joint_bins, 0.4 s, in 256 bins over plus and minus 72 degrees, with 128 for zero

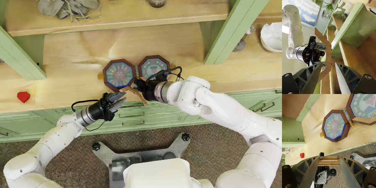R joints -44 -44 45 -127 153 -1 -71, 414 19 393, 42 54 -73, -29 -68 -67, 40. L joints 48 -40 0 -68 67 30 81, 406 76 360, 24 -88 41, 90 4 -43, 27. Camera 89 35 1233, 34 -4 -94, -11 -99 0

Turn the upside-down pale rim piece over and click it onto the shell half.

128 128 128 128 128 128 128 0 126 128 129 121 132 130 119 82
